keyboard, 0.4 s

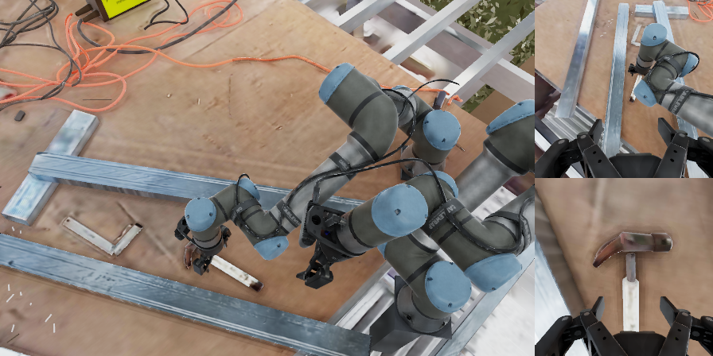R -161 1246 451, 1 100 0, 53 -1 85, 88. L 75 868 317, -45 89 9, 19 0 98, 88. Camera 1287, 0 86 51, 100 0 0

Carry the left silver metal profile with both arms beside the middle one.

R> r19 x1
